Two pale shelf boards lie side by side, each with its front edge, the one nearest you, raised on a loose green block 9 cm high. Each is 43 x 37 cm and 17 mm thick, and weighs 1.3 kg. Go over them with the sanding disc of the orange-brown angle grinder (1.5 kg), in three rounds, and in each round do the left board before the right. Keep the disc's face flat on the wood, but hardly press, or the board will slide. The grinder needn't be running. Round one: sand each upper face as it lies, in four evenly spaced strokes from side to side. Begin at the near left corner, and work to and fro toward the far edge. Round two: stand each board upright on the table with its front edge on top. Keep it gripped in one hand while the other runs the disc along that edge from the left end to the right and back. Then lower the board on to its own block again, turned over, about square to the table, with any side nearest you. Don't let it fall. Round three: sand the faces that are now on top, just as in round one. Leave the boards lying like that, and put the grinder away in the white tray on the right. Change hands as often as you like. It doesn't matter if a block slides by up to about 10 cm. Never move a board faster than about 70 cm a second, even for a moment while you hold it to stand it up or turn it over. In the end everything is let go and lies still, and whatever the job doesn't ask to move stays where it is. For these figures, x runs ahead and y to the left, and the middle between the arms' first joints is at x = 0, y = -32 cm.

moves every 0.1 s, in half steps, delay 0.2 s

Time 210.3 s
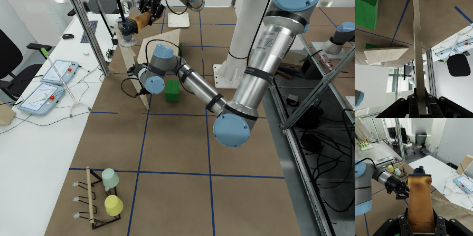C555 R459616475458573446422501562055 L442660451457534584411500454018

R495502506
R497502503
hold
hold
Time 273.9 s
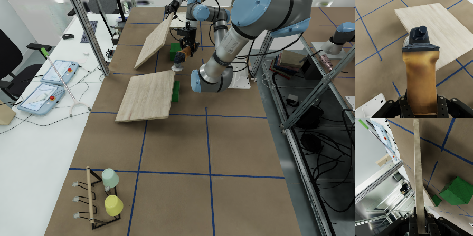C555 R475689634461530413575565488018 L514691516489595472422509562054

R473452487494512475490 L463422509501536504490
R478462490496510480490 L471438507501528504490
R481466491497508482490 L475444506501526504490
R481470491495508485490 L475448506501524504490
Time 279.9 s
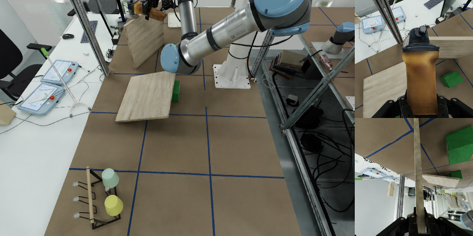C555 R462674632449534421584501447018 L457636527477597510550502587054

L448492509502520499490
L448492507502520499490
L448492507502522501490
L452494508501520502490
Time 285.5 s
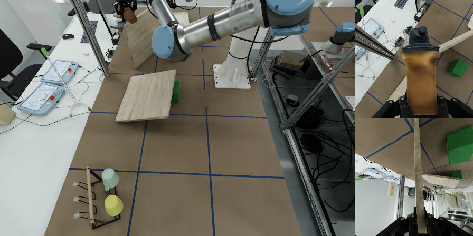C555 R462674632449534421584501446018 L425638529490599513584501554054

L518544482486498494490
L516544485490498495490
L513542488493500496490
L512542490
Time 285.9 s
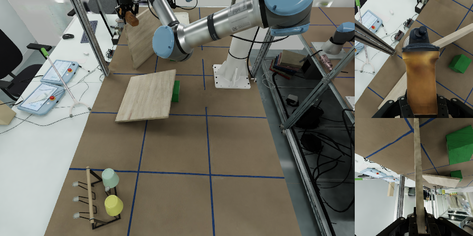C555 R462674632449534421584501446018 L427643526493599507584502555054

L509542489
L509538489
L507536489
L508534491
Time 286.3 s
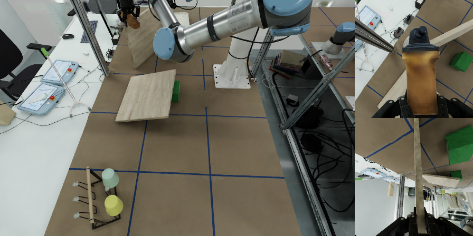C555 R462674632449534421584501446018 L428647525494600505584502554054

L508532491
L513528502
L519522515
L525516526
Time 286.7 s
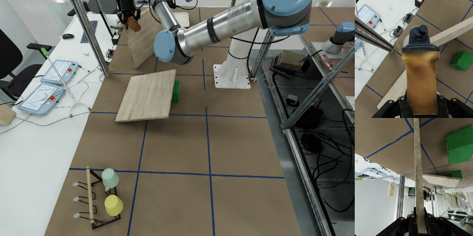C555 R462674632449534421584501446018 L429650524493600505584503554054

L527512536
L529508539
L532504545
L532504545
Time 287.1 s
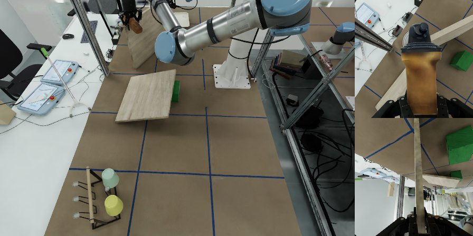C555 R462675632449534421584501446018 L431651527494600505584503555054

L532504545
L525504536
L525504536
L525504536
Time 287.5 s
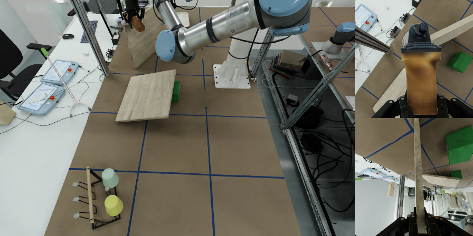C555 R462674632449534421584501446018 L434651532494600505584503554054

L527506540
L529506541
L530506543
L530504543
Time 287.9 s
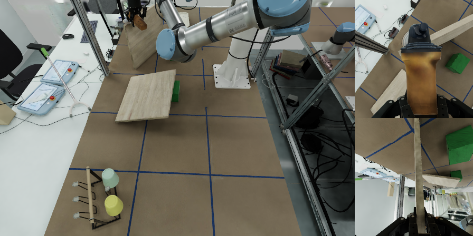C555 R462674632449534421584501446018 L437651536494600505584503554054

L530504545
L532504545
L525504536
L525504536
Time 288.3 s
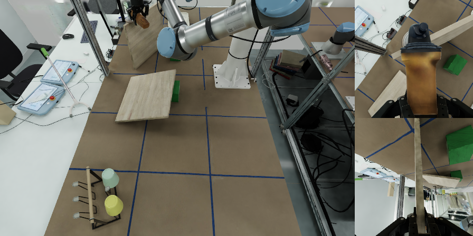C555 R462674632449534421584501446018 L440651541493600505584503554055

L525504536
L529506539
L530506543
L532506545
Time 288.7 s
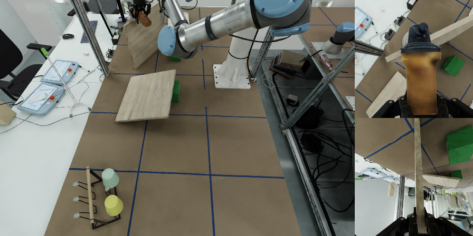C555 R462674632449534421584501446018 L443651545494600505584503555055

L532504545
L532504545
L530504545
L525504536
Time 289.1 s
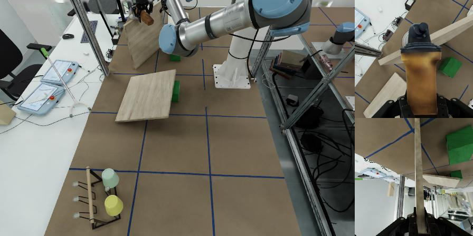C555 R462674632449534421584501446018 L446651550494600505584503555055

L525504536
L526504538
L529504539
L530504543
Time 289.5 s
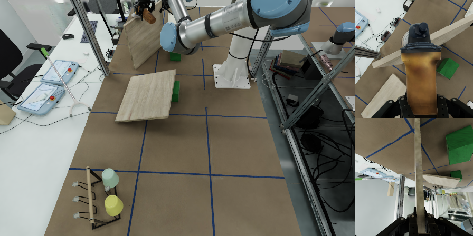C555 R462674632449534421584501446018 L449651555494600505584503555055

L530504545
L530504545
L530504545
L532504545
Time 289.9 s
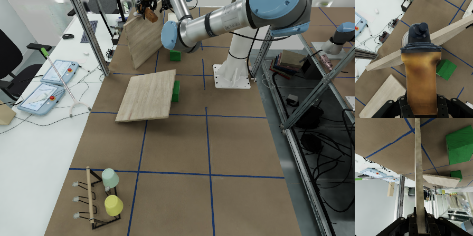C555 R462674632449534421584501446018 L451651559494600505584503555055

L526504538
L526504538
L526504538
L529504539
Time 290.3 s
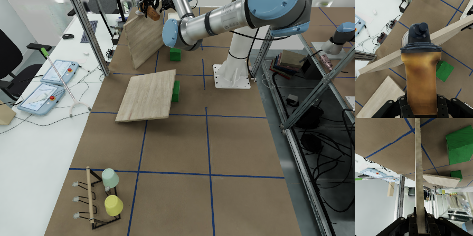C555 R462674632449534421584501446018 L454651564494600505584503555055

L532504543498500499490
L532504545
L532504545
L532504545
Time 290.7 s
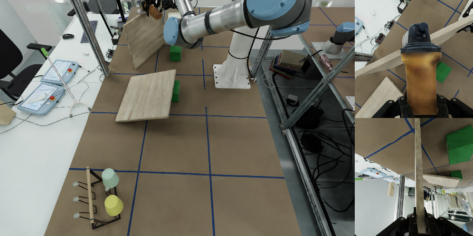C555 R462674632449534421584501446018 L457651569494600505584503555055

L532504545
L525504536
L526502538
L526502538
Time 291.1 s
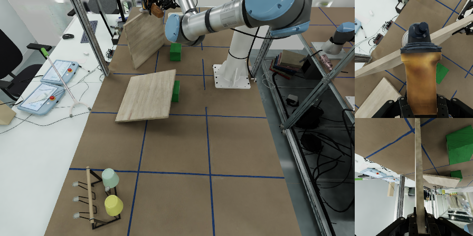C555 R462674632449534421584501446018 L460651573494600504584503555055

L529502541
L530504543
L532504545
L532504545
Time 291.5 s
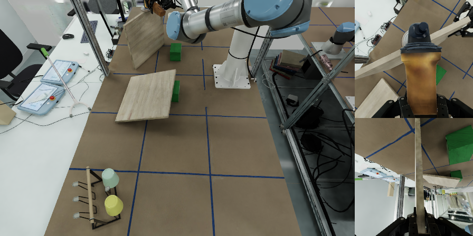C555 R462674632449534421584501446018 L463651578494600504584503555055

L532504545
L532502545
L527502536
L528502538
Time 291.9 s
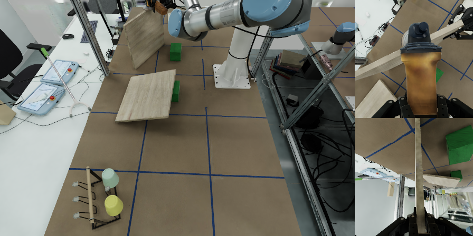C555 R462674632449534421584501446018 L466651583494600504584503555055

L528504538
L529504541
L530504543
L530502545
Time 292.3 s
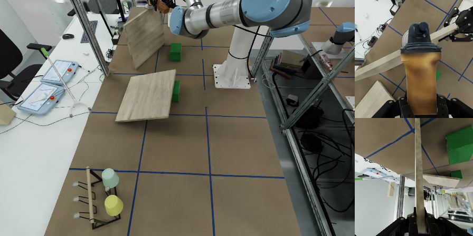C555 R462674632449534421584501446018 L469651587494600504584503555055

L532502545
L532502545
L532502545
L528502538
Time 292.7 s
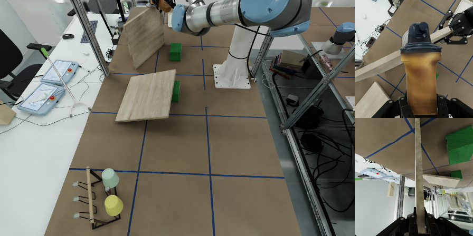C555 R462674632449534421584501446018 L472651592494600504584503555055

L525504536
L524504532
L524504532
L524502530
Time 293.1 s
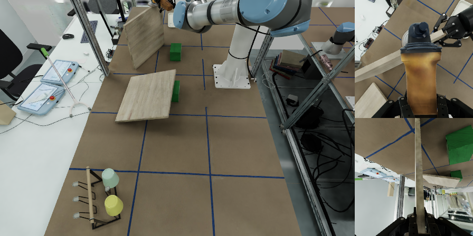C555 R462674632449534421584501446018 L474651596494600504584503555055

L524502530
L521502529
L520502525
L520502523
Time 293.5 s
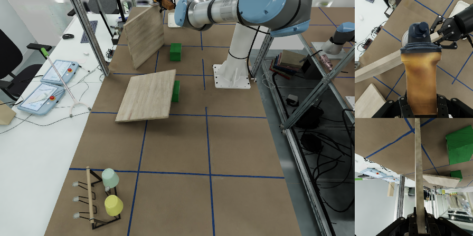C555 R462674632449534421584501446018 L476651599494600504584503555055

L517502522
L516502520
L516502518
L515502516
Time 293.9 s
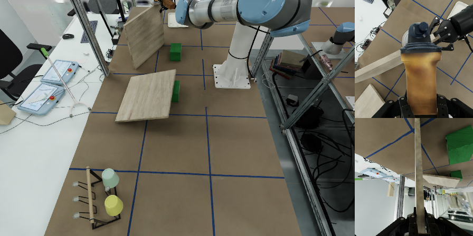C555 R462674632449534421584501446018 L478651602494600504584503555055

L515504514
L512504513
L512504513
L512502513
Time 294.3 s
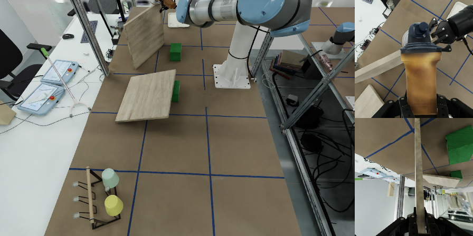C555 R462674632449534421584501446018 L479651603494600504584503555055

L512502511
L512502511
L512502511
L512502511
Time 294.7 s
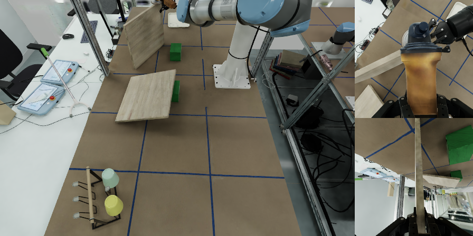C555 R462674632449534421584501446018 L479651604494600504584503555055

L512502511
L512502511
L511502509
L511502509
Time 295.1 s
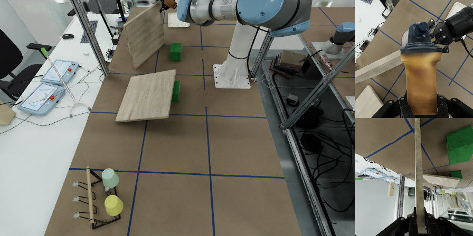C555 R462674632449534421584501446018 L480651605494600504584503555055

L509502510
L509502510
L509502508
L508502506
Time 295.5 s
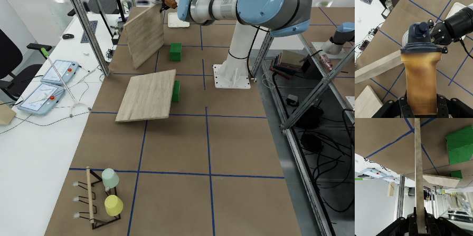C555 R462674632449534421584501446018 L481651606494600504584503555055

L507502504
L507504504
L505504503
L505502503
hold
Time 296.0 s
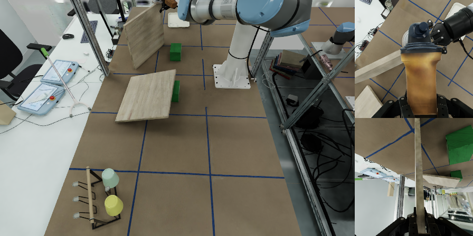C555 R462674632449534421584501446018 L481651607494600504584503555055

hold
hold
L492500488
L485500477498500499490
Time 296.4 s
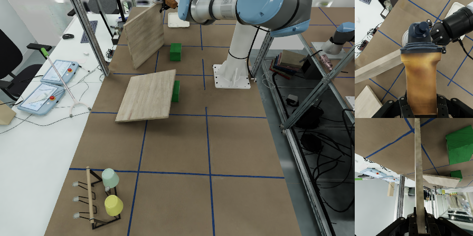C555 R462674632449534421584501446018 L482652607494600504584503555055

L480500468
L471502459
L465504452
L464504450
L464504450
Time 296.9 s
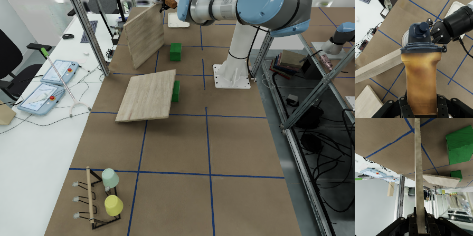C555 R462674632449534421584501446018 L480651604495600504584502554055

L464504450
L470504457
L470504457
L470504457
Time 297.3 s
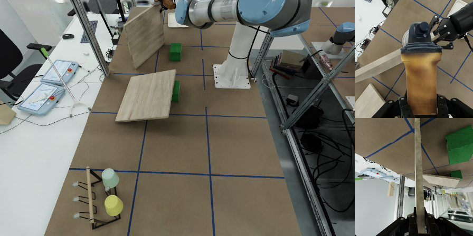C555 R462674632449534421584501446018 L477651599495600503584502554055

L469504453
L467504452
L466502450
L466502450
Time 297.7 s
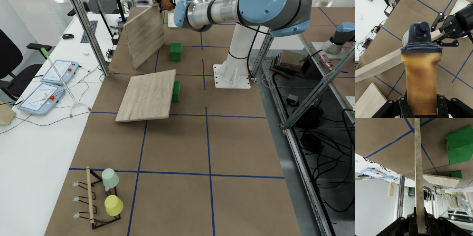C555 R462674632449534421584501446018 L474651595495600503584502554055

L466502450
L466502450
L470504457
L470504457
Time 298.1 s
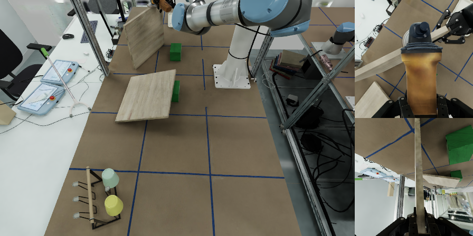C555 R462674632449534421584501446018 L471651589495600503584502554055

L470504457
L467504453
L467502452
L466502450
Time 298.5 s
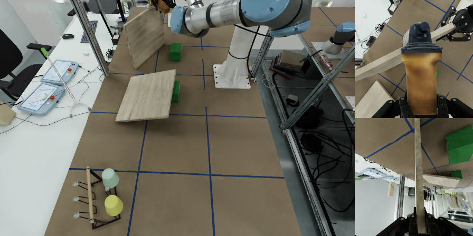C555 R462674632449534421584501446018 L469651586495600503584502554055

L466502450
L466502448
L466502448
L470502457
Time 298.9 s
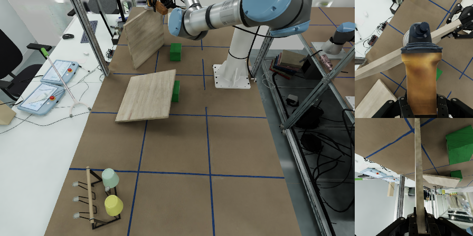C555 R462674632449534421584501446018 L466651581495600503584502554055

L470502457
L470502457
L469502453
L469502451
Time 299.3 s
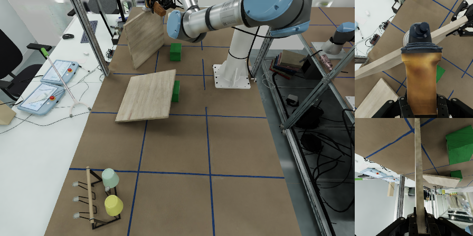C555 R462674632449534421584501446018 L463651577495600503584502554055

L468502449
L466504448
L466504448
L466502448
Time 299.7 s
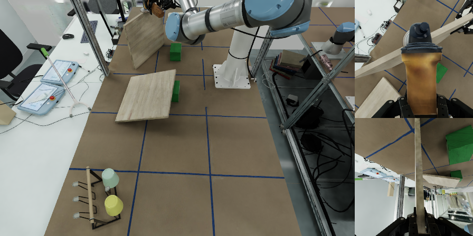C555 R462674632449534421584501446018 L460651571495600503584502554055

L470502457
L472502456
L472502454
L469502453
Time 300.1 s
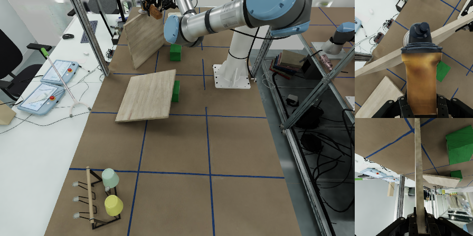C555 R462674632449534421584501446018 L457651567495600503584502554055

L468502449
L466502448498498499490
L466502448
L466502448
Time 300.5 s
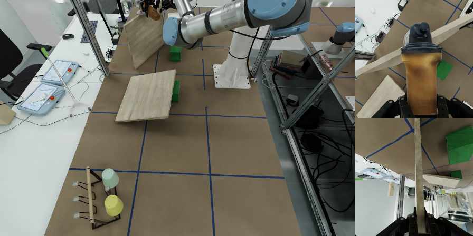C555 R462674632449534421584501446018 L454651563495600503584502554055

L467502447
L472502456
L472502454
L472502454
